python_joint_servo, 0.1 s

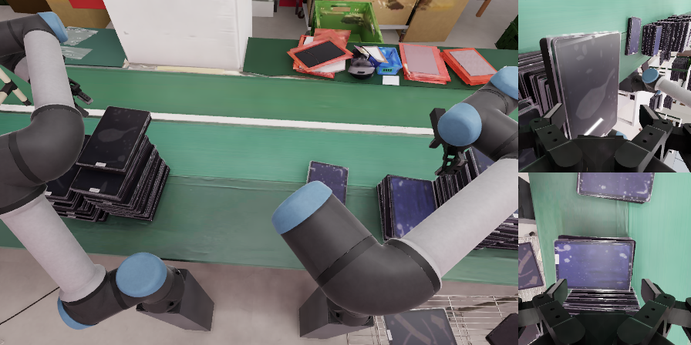R joints -232 -110 105 -87 -87 -139, 331 -497 359, 6 0 -100, 100 -5 6, 85. L joints -151 -62 55 -39 -123 58, 457 559 367, -25 -76 -60, -14 -58 80, 85. Camera -173 -18 1025, 54 3 -84, 6 -100 1
right.servo_j([-4.052, -1.927, 1.836, -1.514, -1.521, -2.431])
right.gripper.move(0.085)
left.servo_j([-2.643, -1.074, 0.959, -0.682, -2.149, 1.010])
left.gripper.move(0.085)

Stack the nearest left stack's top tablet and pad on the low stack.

left.servo_j([-2.558, -0.803, 0.672, -0.439, -2.301, 1.202])
